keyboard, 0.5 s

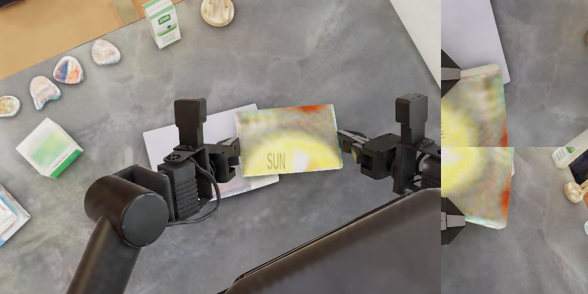R 243 862 177, -51 72 47, 85 36 37, 0. L 25 857 163, 43 77 46, 90 -42 -13, 0. Camera 919, 0 98 18, 100 0 0

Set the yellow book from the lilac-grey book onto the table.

R> d45 f1 s7 e8 L> d45 f1 w17 e7
